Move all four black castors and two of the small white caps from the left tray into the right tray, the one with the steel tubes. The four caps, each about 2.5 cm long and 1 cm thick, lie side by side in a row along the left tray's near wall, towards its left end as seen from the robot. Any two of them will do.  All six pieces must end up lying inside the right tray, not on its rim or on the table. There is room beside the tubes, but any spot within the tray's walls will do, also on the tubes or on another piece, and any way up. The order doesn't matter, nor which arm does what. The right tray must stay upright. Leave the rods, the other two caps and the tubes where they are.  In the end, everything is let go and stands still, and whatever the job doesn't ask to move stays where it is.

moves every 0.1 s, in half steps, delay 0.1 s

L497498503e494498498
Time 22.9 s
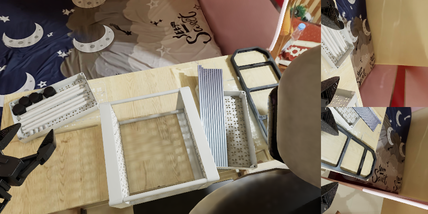C563 R631646353454561565583504556093e617636249 L415641310518527595598500482092e474632199

L489492513499498502500e478492491
L481490525e457482482
L480490536497496503500e438472476
L478496541493494502500e427462472
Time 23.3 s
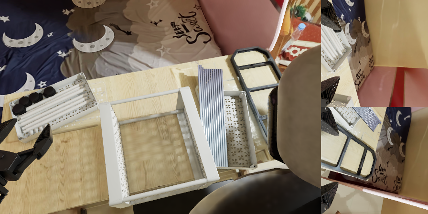C563 R631646353454561565583504556093e617636249 L412639314515526595599501484092e468630197

L486506544489496501500e418454474
L488518542485496499500e414448479
L492532537483494501500e419444484
L497540528481494500500e428444489
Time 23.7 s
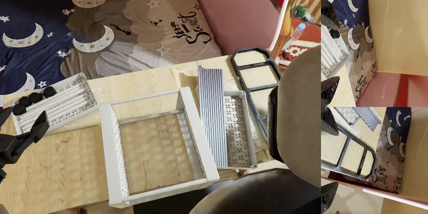C563 R631646353454561565583504556093e617636249 L408639323509532594599501490092e453621193

L502546520479496500500e439450495
L501542511483498501500e452460499
L503528505489498501500e471474499
L503516499e490488499
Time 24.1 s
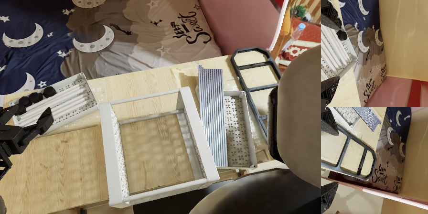C563 R631646353454561565583504556093e617636249 L407646327506542590600500493092e442612192

L503506497
L504502499
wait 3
L493508517488490498500
L486514531477480495500
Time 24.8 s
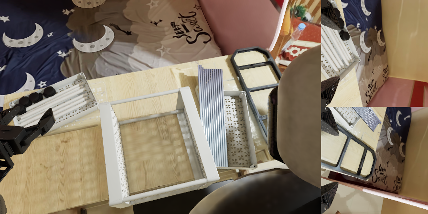C563 R631646353454561565583504556093e617636249 L407648327504546589600499496092e440611193

L487502546475480494500
L484502549474478496500
L480502550472476495500
L481502551473476493500
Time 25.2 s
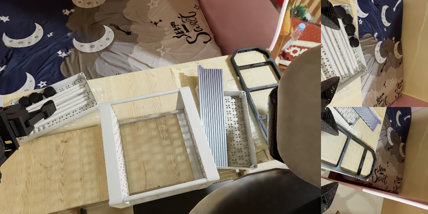C563 R631646353454561565583504556093e617636249 L403652333492563577599496514092e434612208

L481500553475476494460
L483502551475476492460
L488504549477478493460e499486628
L491502548482482492477e499474607
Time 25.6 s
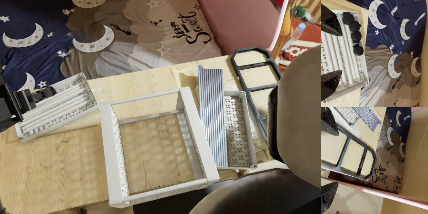C563 R631646353454561565583504556093e617636249 L399655341482578560595497532063e432614233

L490506532483486494492
L500502521491492495500
L502500520493494496500
L495504515490492497500e490474530
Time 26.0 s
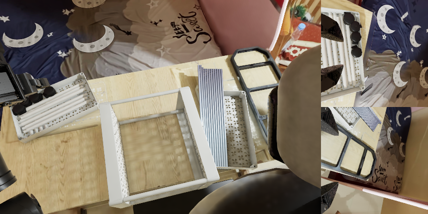C563 R631646353454561565583504556093e617636249 L397656346479584550591498541048e432610248

L498502520490492497500e488468530
L490506511490492499500
L493504515492492498500
L497504516492492498500
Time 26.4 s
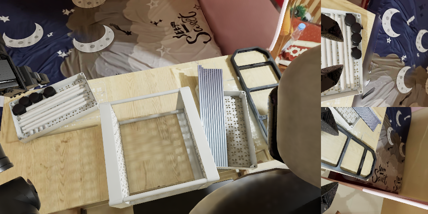C563 R631646353454561565583504556093e617636249 L395657349478587543589500546048e431605254

L499502510494494498500e490474518
L502500507e487480502
L491504495
L496502499
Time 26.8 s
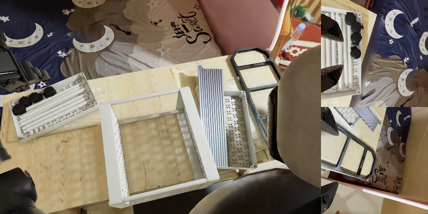C563 R631646353454561565583504556093e617636249 L395657350478589540587500548048e431602257

hold
hold
L493520508
L489542515
L488560519
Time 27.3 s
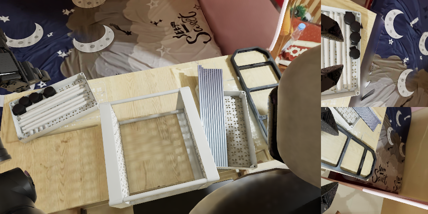C563 R631646353454561565583504556093e617636249 L395659352478589540587500549048e430602257

L487566521e496482513
L487568521e500482519
L484566516
L491542510
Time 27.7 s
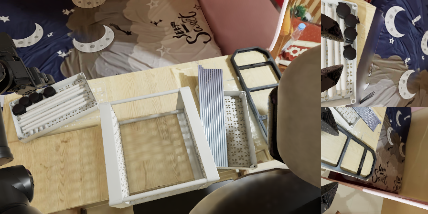C563 R631646353454561565583504556093e617636249 L392672356478589540587500549048e430600260

L498534512
L493532515
L498534512
L499528510
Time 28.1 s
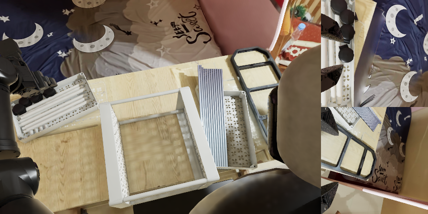C563 R631646353454561565583504556093e617636249 L390680359477589540587500549048e432599264

L500514506
L498512506
L498512508
L500514506
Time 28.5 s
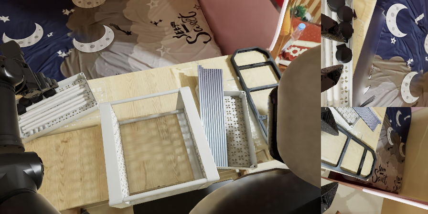C563 R631646353454561565583504556093e617636249 L389683360477589540587500549048e434598266

L500514506
L498514508
L500514506
L501508504
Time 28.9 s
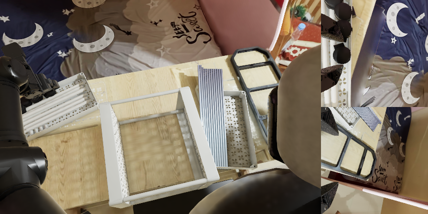C563 R631646353454561565583504556093e617636249 L389686361477589540587500549048e435598269

L501502503500500500460
L501500503500500500460
L501500503500500500460
L501500503500500500473
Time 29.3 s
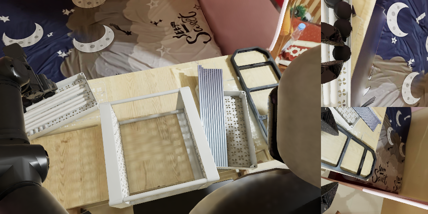C563 R631646353454561565583504556093e617636249 L389687361478589540587500549027e436597269

L501500503500500500473
L501500503500500500473
hold
hold
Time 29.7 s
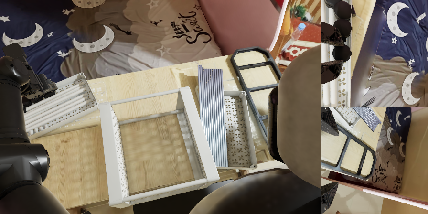C563 R631646353454561565583504556093e617636249 L389687361477589539587500549027e436597270

hold
hold
L504476501
L506454500
L514436502503502499490
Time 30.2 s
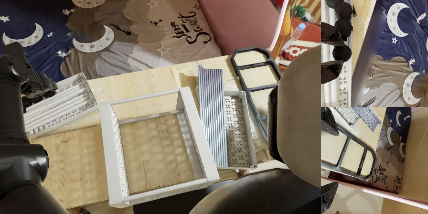C563 R631646353454561565583504556093e617636249 L390684361477589539587501549027e435597269

L521434499502504501490
L542446501502508501490
L558460504502510501490
L568480505501512498490
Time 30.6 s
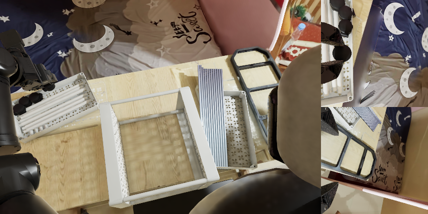C563 R631646353454561565583504556093e617636249 L396673361478589540589501546027e433599264

L573492507503514499490
L576496506502514501490
L577498504500514500490
L576496506501512498490
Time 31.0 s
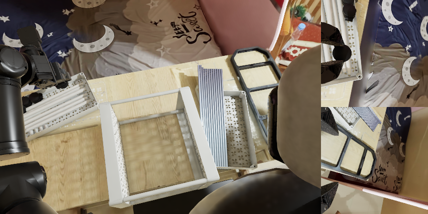C563 R631646353454561565583504556093e617636249 L410671362482589542593501538027e434603262

L576496506501512498490
L576498506501514498490e504510495
L575496508500514500490e501506496
L568498503499514502490
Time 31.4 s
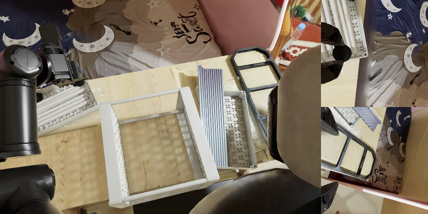C563 R631646353454561565583504556093e617636249 L425670364487589544596499530027e437607262

L573496507502514501490
L578498506500514500490
L580500505500514500490
L578498506500514500490e508502509
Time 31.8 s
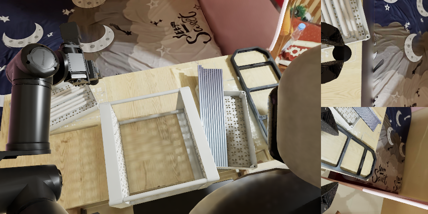C563 R631646353454561565583504556093e617636249 L439669365490589545598500521027e439609263

L578498506500514500490e505498510
L572498506499514502490
L573494509500514500490
L577494508500514500490
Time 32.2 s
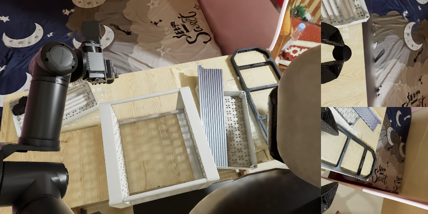C563 R631646353454561565583504556093e617636249 L454669366494589546599501512027e442609265

L577494510500514500490
L579496509500514500490e512492521
L577496510500514500490e510488522
L571496508499514502490
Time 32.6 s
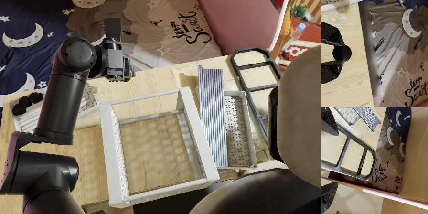C563 R631646353454561565583504556093e617636249 L469668368498589546600500503027e446610269

L573496509498514499490
L577496508498514499490
L575496508500514500490
L575498508500514500490
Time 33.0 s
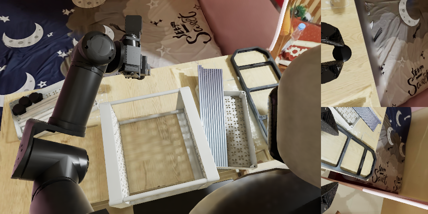C563 R631646353454561565583504556093e617636249 L483668370502589545600500494027e451609274

L572498504500514500490e519488525
L575498503500514500490e517486525
L571498502500514500490
L576498499500514500490
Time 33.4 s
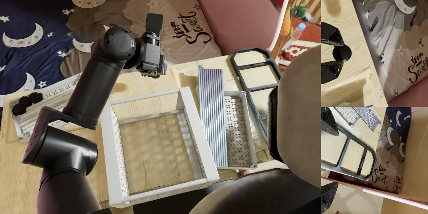C563 R631646353454561565583504556093e617636249 L498667371507589545599500484028e456608278

L575498497500514500490
L575498495500514500490
L572498492500514500490
L575498490503514499490e516490516
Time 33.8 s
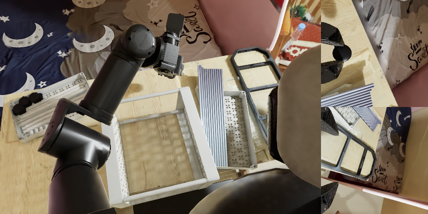C563 R631646353454561565583504556093e617636249 L513667370511589544597500475028e462607282

L573500488503514499490e514488515
L570500485502514501490
L573500484502514501490
L573498482503514499490
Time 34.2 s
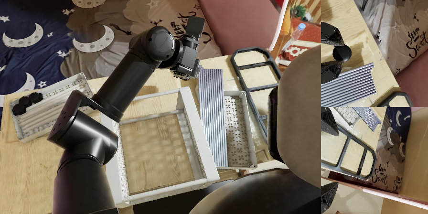C563 R631646353454561565583504556093e617636249 L527667368516588544594500467028e466606284

L572498479503514499490
L573498475503514497490e517496507
L574500472503514497490e515496507
L568500472504514499490
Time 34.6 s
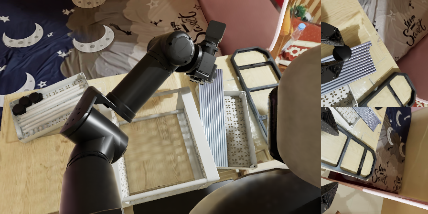C563 R631646353454561565583504556093e617636249 L541667364521587544591499458028e471607286

L571500470504514499490
L572500466505514497490
L571504464503514497490
L569504461503514497490e518500504
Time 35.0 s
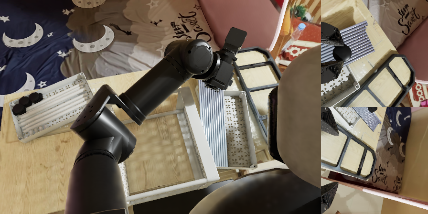C563 R631646353454561565583504556093e617636249 L554667359526586545587500450028e475607286

L569502463503514497490e517496506
L542500476503510499490
L535498482503508499490
L535500484504508499490
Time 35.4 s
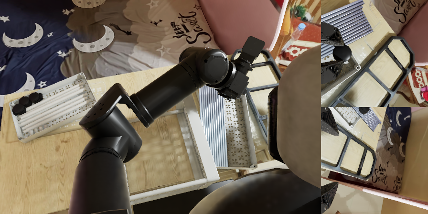C563 R631646353454561565583504556093e617636249 L565667353531584544583499444028e478608287

L543500478503508499490
L529502482e506488508
L519510487500504500490e499488508
L508516496
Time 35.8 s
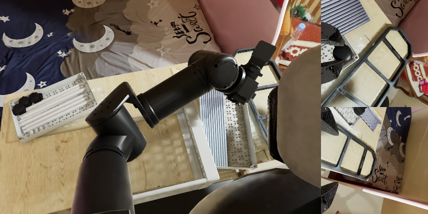C563 R631646353454561565583504556093e617636249 L572667350534583544580499440028e480607287

L506518496
L510514495501502498490
L509514492
L507514492e496492505
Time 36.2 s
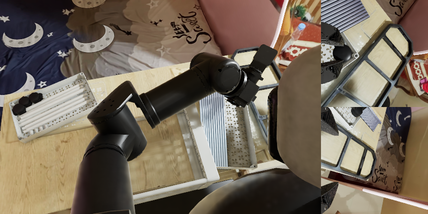C563 R631646353454561565583504556093e617636249 L574670349534583544579500439028e481607288

L509514492e498490508
L503512497501502503490
L501508498
hold
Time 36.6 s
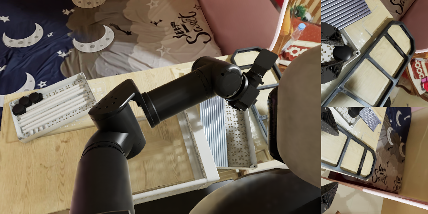C563 R631646353454561565583504556093e617636249 L575673348534583544579500438028e480606288

hold
hold
L497512503
L492524506
L489536507
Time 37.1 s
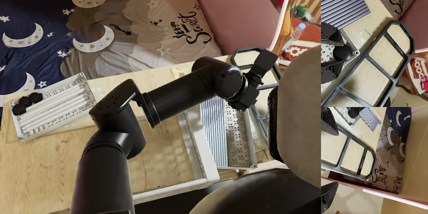C563 R631646353454561565583504556093e617636249 L575674349535583544578500438028e481606288

L488540505
L491536501
L494522498
L497520497
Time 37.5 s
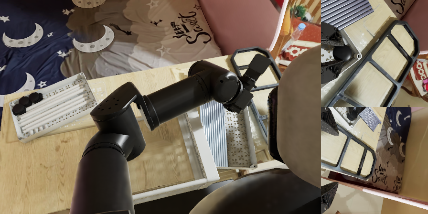C563 R631646353454561565583504556093e617636249 L574679350534583544579500438028e481607287

L499518497
L497522495
L499518496
L499518496e499496504
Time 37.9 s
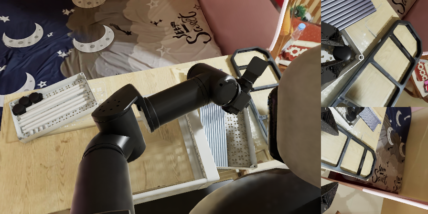C563 R631646353454561565583504556093e617636249 L573682350534583544579501438028e481608287

L501518496e499496504
L498514499
L498508499500500500514
L500502500500500500513
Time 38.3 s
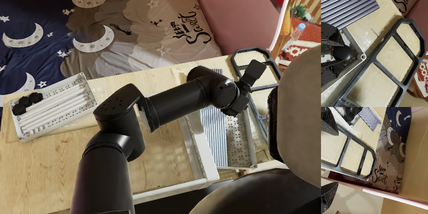C563 R631646353454561565583504556093e617636249 L573685350534583544579500438028e481607287

L499500497500500500511
L499502497500500500505
hold
hold
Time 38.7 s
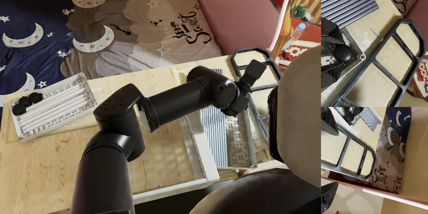C563 R631646353454561565583504556093e617636249 L573685350534583544579500438039e481607287

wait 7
L500476500
L500452500
L493432510498498499500
L481428519498496499500
L460444533497490501500
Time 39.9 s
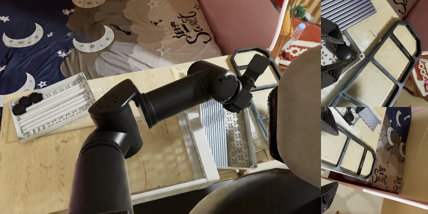C563 R631646353454561565583504556093e617636249 L572677349534584543579500439039e479605289

L447462540497488503500
L436480542494486504500
L433486544494484504500
L430488540495482503500
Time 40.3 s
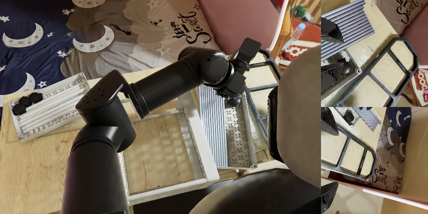C563 R631646353454561565583504556093e617636249 L562671356528586543584499445039e475601290

L431488537495482503500
L428490534495484503500
L430490534495484503500
L427490531495484503500
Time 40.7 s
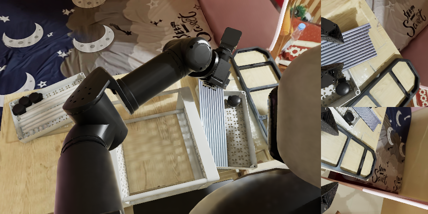C563 R631646353454561565583504556093e617636249 L549670362522588542589499455039e471599291

L428490527495484503500
L425490524497482503500
L424492522497482501500
L426492520497484501500
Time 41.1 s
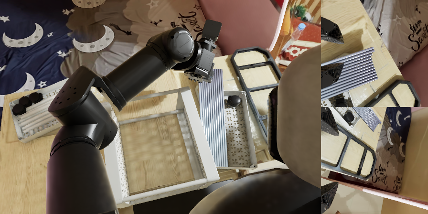C563 R631646353454561565583504556093e617636249 L534669366515590541594500466039e465597290

L426492516497484501500
L427492512497484501500
L425494511498482499500
L429496506500484500500
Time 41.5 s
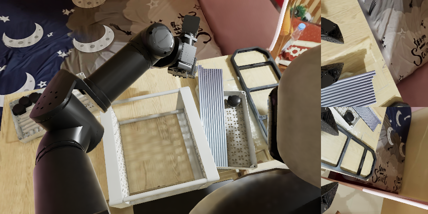C563 R631646353454561565583504556093e617636249 L519668369509591541597501476039e459597288

L426498501500484500500
L429496498500484500500
L427496497500484500500
L427498493501484498500
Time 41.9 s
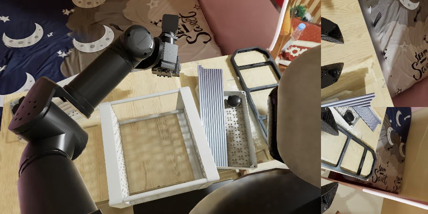C563 R631646353454561565583504556093e617636249 L505668369504591542599501487039e451597283

L427500493501484498500
L427500491500484500500
L428498489500484500500
L430498490503484499500
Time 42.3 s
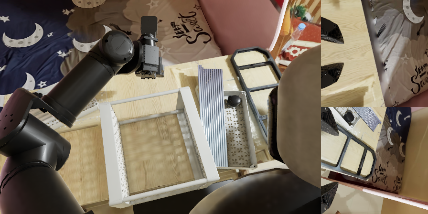C563 R631646353454561565583504556093e617636249 L490668367500591542600501498039e444597277

L427498491503484499500e472510464
L426500489500484500500e474510464
L428500489500484500500
L427498491503486499500
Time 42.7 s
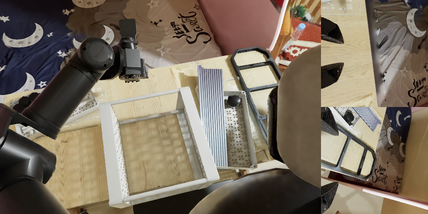C563 R631646353454561565583504556093e617636249 L475669365495590543600501509039e438598271

L427498491503484499500
L425498491502484501500
L428498489500484500500
L428498489501484498500
